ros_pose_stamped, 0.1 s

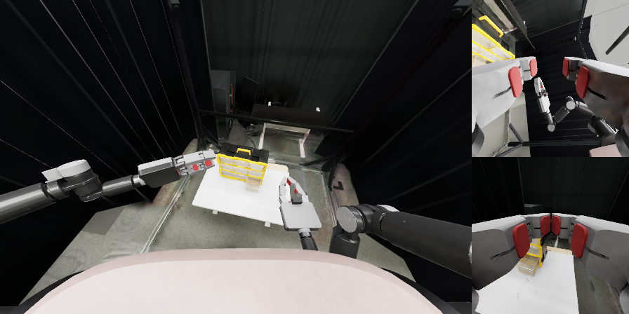R 473 -287 438, 100 0 -8, 0 -100 1, 12. L 459 98 626, 43 -90 -8, -24 -20 95, 61. Base. Camera 78 -1 1072, 66 -1 -75, -1 -100 0
right_pose: {position: {x: 0.4728, y: -0.2867, z: 0.4382}, orientation: {x: 0.736, y: 0.004, z: 0.677, w: 0.005}}
right_gripper: {position: 0.0121}
left_pose: {position: {x: 0.4592, y: 0.0984, z: 0.6263}, orientation: {x: 0.735, y: 0.053, z: 0.250, w: 0.629}}
left_gripper: {position: 0.0605}
base: {forward: 0.0000, left: 0.0000, turn_left: 0.000}

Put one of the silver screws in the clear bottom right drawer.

right_pose: {position: {x: 0.4729, y: -0.2865, z: 0.4381}, orientation: {x: 0.736, y: 0.005, z: 0.677, w: 0.005}}
right_gripper: {position: 0.0119}
left_pose: {position: {x: 0.4593, y: 0.0985, z: 0.6264}, orientation: {x: 0.734, y: 0.052, z: 0.250, w: 0.629}}
left_gripper: {position: 0.0604}
base: {forward: 0.0001, left: 0.0000, turn_left: 0.019}
